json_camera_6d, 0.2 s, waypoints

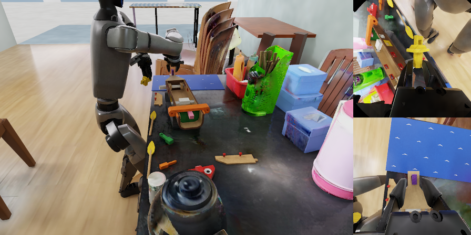R -20 -239 1119, -10 48 87, 98 -9 16, 31. L -133 -186 1036, 24 97 -4, -69 20 69, 18. Camera 519, 0 -84 -54
{"right": {"position": [-0.020, -0.239, 1.119], "rotation": [-0.156, -0.872, 0.464, 0.983, -0.091, 0.159], "gripper": 0.031}, "left": {"position": [-0.133, -0.186, 1.036], "rotation": [-0.679, 0.135, -0.722, -0.695, 0.200, 0.691], "gripper": 0.018}}

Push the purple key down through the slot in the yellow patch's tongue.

{"right": {"position": [-0.018, -0.241, 1.120], "rotation": [-0.163, -0.871, 0.464, 0.983, -0.102, 0.154], "gripper": 0.000}, "left": {"position": [-0.133, -0.186, 1.036], "rotation": [-0.676, 0.139, -0.724, -0.697, 0.198, 0.689], "gripper": 0.000}}
